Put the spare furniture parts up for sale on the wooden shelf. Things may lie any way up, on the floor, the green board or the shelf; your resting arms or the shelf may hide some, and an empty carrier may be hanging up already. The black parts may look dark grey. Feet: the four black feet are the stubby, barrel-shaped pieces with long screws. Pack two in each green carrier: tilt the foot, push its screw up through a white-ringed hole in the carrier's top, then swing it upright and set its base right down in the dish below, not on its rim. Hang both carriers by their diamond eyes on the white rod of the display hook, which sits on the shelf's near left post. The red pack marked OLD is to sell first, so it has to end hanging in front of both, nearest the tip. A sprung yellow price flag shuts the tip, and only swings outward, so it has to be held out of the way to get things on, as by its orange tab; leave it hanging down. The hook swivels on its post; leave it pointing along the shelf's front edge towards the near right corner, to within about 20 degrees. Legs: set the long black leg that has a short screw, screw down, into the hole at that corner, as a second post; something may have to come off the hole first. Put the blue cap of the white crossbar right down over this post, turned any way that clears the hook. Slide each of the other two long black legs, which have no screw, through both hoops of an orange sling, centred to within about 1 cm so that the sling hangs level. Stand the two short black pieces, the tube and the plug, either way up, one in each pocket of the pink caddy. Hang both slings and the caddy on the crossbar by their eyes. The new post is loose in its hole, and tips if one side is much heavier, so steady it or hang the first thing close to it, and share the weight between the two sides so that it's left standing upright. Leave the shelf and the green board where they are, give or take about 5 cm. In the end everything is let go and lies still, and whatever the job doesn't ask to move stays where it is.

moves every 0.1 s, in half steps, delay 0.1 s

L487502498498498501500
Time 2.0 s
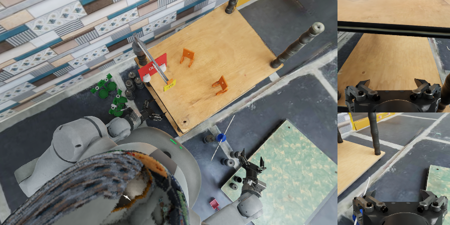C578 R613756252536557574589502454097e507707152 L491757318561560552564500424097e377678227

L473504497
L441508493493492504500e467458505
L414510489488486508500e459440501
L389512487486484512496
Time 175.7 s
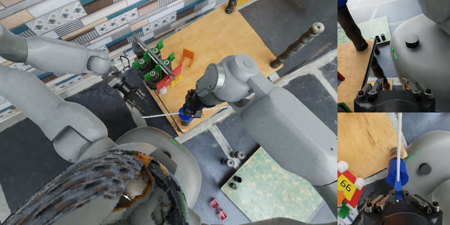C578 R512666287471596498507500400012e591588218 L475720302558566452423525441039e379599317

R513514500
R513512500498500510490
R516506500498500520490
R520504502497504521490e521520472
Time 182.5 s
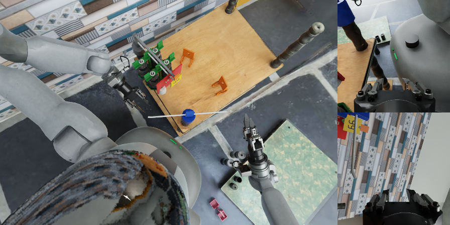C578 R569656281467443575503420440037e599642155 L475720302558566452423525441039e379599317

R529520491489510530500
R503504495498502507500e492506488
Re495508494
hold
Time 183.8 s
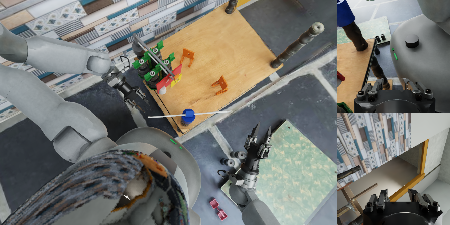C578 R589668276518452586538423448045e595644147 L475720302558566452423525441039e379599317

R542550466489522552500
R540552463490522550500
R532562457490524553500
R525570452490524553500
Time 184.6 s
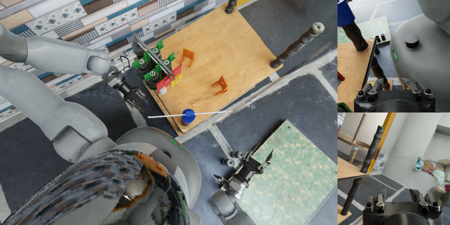C578 R604700256569507572568461438053e590642139 L475720302558566452423525441039e379599317

R501590431492530549505
R495590430494530548500
R490600424492530549500
R486602422491530548500
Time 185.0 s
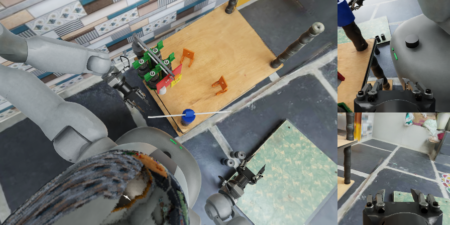C578 R604722241575539554563481425058e589642137 L475720302558566452423525441039e379599317

R486604420491532545500
R485608421491532545500
R485610421492532543500
R485606421493532541500
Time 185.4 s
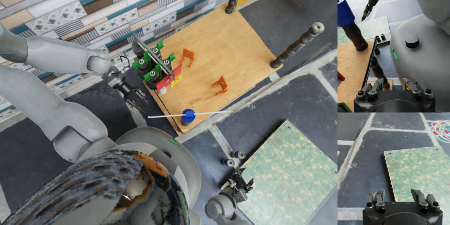C578 R600742226568564536550495414058e588640136 L475720302558566452423525441039e379599317

R486606422490532540500
R489606425490532540500e493508492
R493602437492530536500e493514495
R501598446493530535500
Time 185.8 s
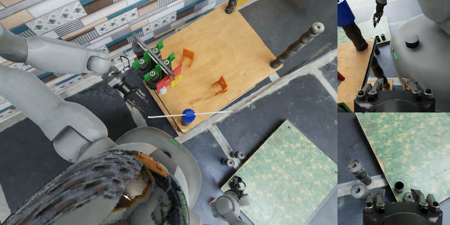C578 R595766209549586516529501404058e588641135 L475720302558566452423525441039e379599317

R504580468495526531500
R508564475492522525500
R509542495496514517500
R508526503499508511500
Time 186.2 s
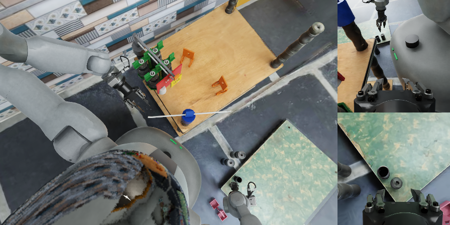C578 R594784199528596502508500400058e588644137 L475720302558566452423525441039e379599317

R502514506500504506500
R502504506
R497502505
R498500504
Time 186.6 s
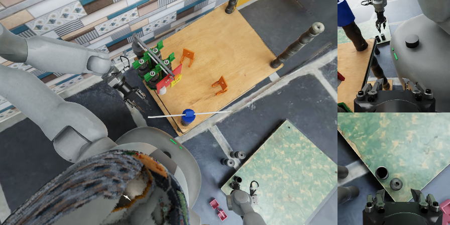C578 R595786199525597501505500400058e588646138 L475720302558566452423525441039e379599317

R498500504
R498500504
R498500504
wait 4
R506524500
R511542501
R510546499
R505538496
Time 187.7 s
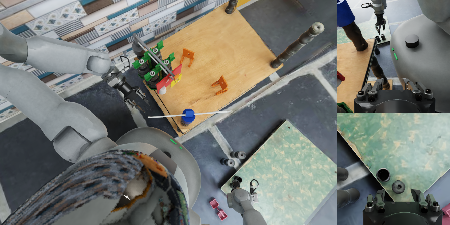C578 R597791200525597502505500400058e588649139 L475720302558566452423525441039e379599317

R500524494
R499520496
R499520496
R499520496
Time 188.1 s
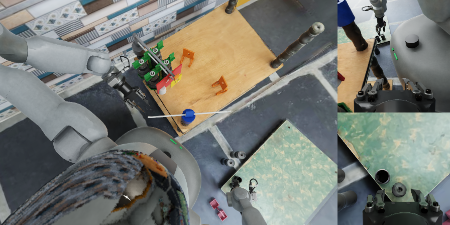C578 R598795201525597501505500400058e589653141 L475720302558566452423525441039e379599317

R500520494
R500518494
R499518496
R499518496
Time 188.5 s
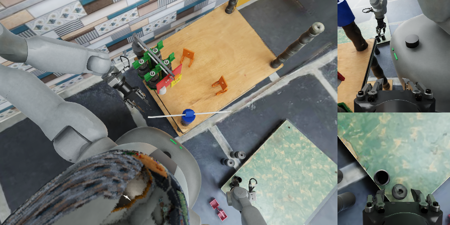C578 R599798201525597501505500400058e589655142 L475720302558566452423525441039e379599317

R498512494
R496506493500500500460
R496504495500500500460
R496504495498500501460
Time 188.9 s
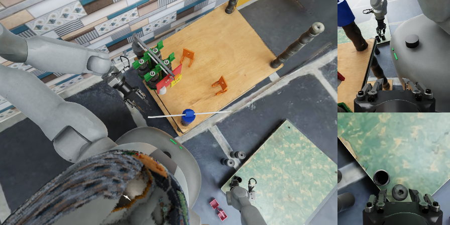C578 R599800201525597502505501400041e589656143 L475720302558566452423525441039e379599317

R496502495498500501467
R498502494500500500467
R498502494500500500467
R496502495
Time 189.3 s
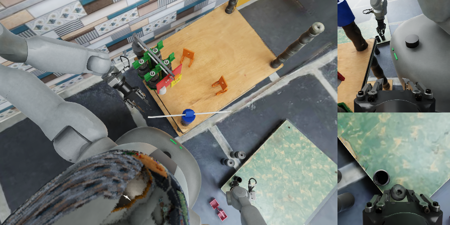C578 R599800201525597502504501400033e589656143 L475720302558566452423525441039e379599317

R496502495
R498502494
R498502494
R498502494
R498502494
R496502495
R496502495
R496502495
R496502495
R496502495
R497502497
R497502497
R499502496
R499490496
R497476497
R493466495496500501490
R490464495
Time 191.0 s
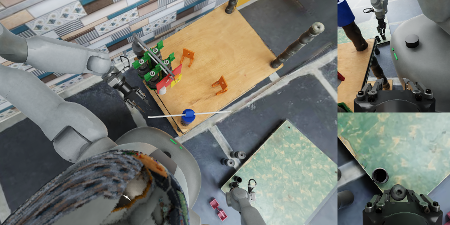C578 R598799200525597501505500400033e589655142 L475720302558566452423525441039e379599317

R467476486493502501490
R450486472490506501490
R431498456487514500490
R426502442484522500490
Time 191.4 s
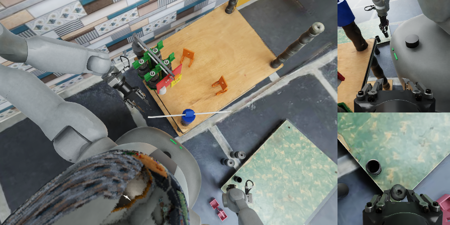C578 R592794195524597495502494400033e588652140 L475720302558566452423525441039e379599317

R424496433479524503490
R429488426474524501490
R442492447477516501490e486532499
R449500462478506505490e484536500
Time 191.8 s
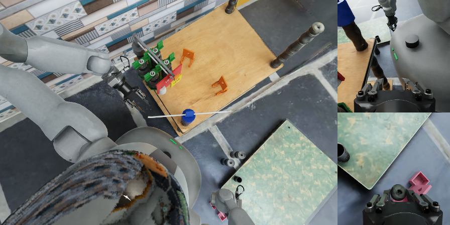C578 R578793180523594475485478404033e587656141 L475720302558566452423525441039e379599317

R477508491487502503490
R494516505493500501490
R501510504
R504504507
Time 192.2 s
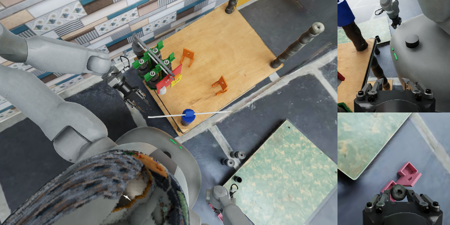C578 R570794173519591463483466408033e585663142 L475720302558566452423525441039e379599317

R505500506
R505500506
R505498506
R505498506
R504500505
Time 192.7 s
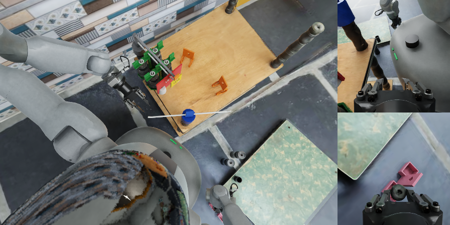C578 R570795173519591463483466408033e585663143 L475720302558566452423525441039e379599317

R504500505
R504500505
R502498506
R502498506
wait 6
R496506495501496502490
R491512489501490502490
R491520487498494501490
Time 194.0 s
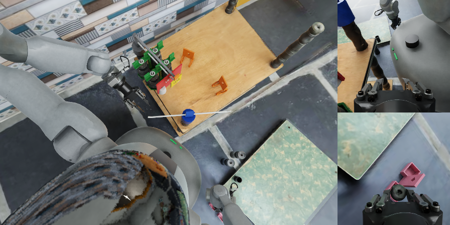C578 R571795175520591464485467407033e585664143 L475720302558566452423525441039e379599317

R492526488
R497522497
R496514495
R496508498501500502490
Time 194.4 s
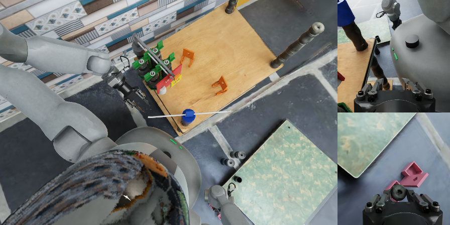C578 R570799174520591464487466407033e585666143 L475720302558566452423525441039e379599317

R495504504e489506491
R497502500507500499490e489494481
R500504503516500497490
R502502490520500496490
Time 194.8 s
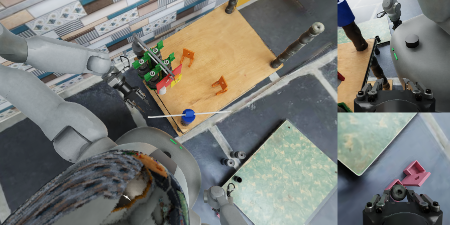C578 R569800175520593469487471405034e583665141 L475720302558566452423525441039e379599317

R501500483523500496490
R502500477521502497490
R502502475520502496490
R505502478520500496490
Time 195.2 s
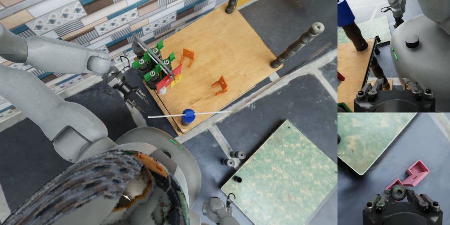C578 R569801175523596486487489402034e582658136 L475720302558566452423525441039e379599317

R500504476520500496490
R503502479510502497490e489482481
R502500480e492492488
R507498496
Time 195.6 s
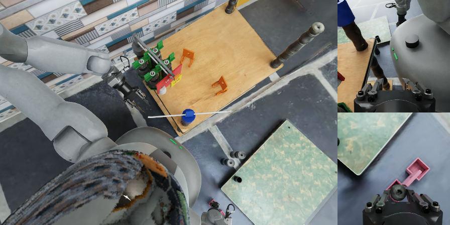C578 R568802172524597497486500401034e581654132 L475720302558566452423525441039e379599317

R506498498
R505500496
R505500496
R503500497
R503500497
R505498496
R505498496
R505500496
R503500497
R503500497
R503506497
R503512497
R502514499
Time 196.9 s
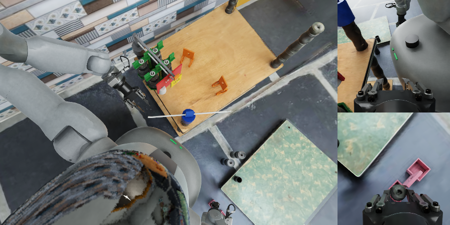C578 R569802172525597497486500401034e580654132 L475720302558566452423525441039e379599317

R502516499
R502514499
R502508499500500500514
R500502500500500500512
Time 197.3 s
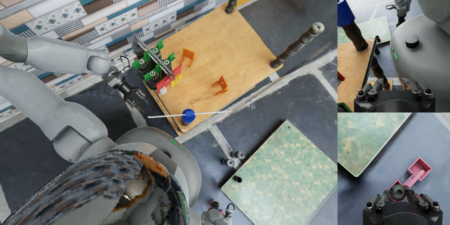C578 R569805172525597496486500401034e580656132 L475720302558566452423525441039e379599317

R500500500500500500510
hold
hold
hold
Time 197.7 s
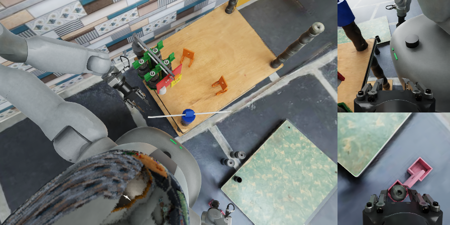C578 R569805172525597497486500401044e580656132 L475720302558566452423525441039e379599317

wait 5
R497486500
R493472501
R486440499500494500500
R480414498500488500500
R487400503502474499500
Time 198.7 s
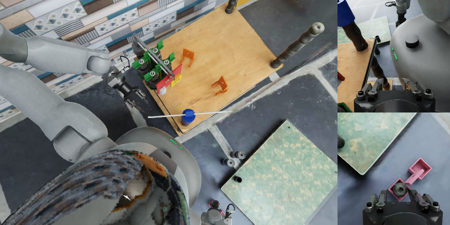C578 R568797173525597498489501401044e581650131 L475720302558566452423525441039e379599317

R496394511503462497500
R510398515502454499500
R522406523503448497500
R542420530506446495506
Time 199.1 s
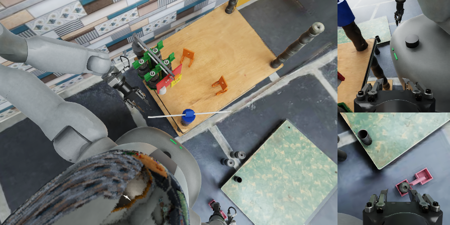C578 R567777178525596509519504402044e584631131 L475720302558566452423525441039e379599317

R550432534506446495506
R563454533508452493507
R564474535508458493500e504448517
R571504531509458492506e508484512
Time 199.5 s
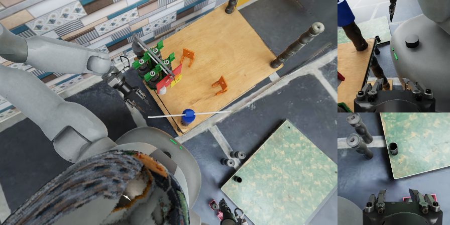C578 R575766186521595524554510416051e584614132 L475720302558566452423525441039e379599317

R579522540513456491500
R587544534511454488506
R587556534508450485500
R580560534508450482505
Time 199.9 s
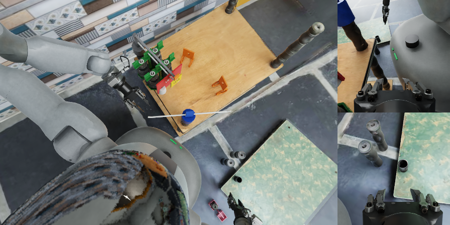C578 R588770193516592537577512437056e585615133 L475720302558566452423525441039e379599317

R571558534508452482500
R550556528504460486500
R539552527502470487500
R521540524503482492500
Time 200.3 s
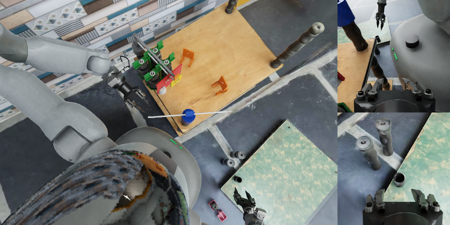C578 R601782200511588547596503472060e584631130 L475720302558566452423525441039e379599317

R512528516502490496500
R504514507
R504504505
hold
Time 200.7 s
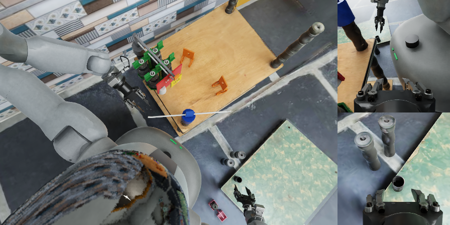C578 R603787203510587549598501479060e584638130 L475720302558566452423525441039e379599317

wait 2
R506520513
R510536523
R508538528
R507532520
